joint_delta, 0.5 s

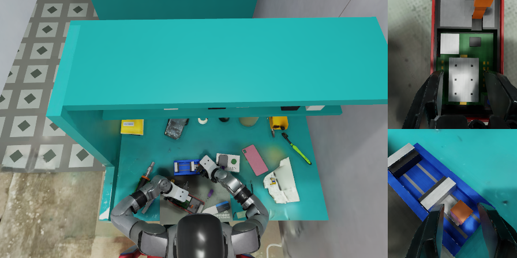R joints -32 -29 38 2 33 40 7, 314 -26 47, 51 55 -66, 73 -68 0, 32. L joints -37 51 -59 -3 1 6 -62, 175 67 20, -24 -44 -87, -88 48 0, 39. Camera 9 27 1188, 39 -2 -92, -3 -100 1

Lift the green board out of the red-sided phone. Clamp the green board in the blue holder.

R503499502506497492505476 L500500500502500497500501
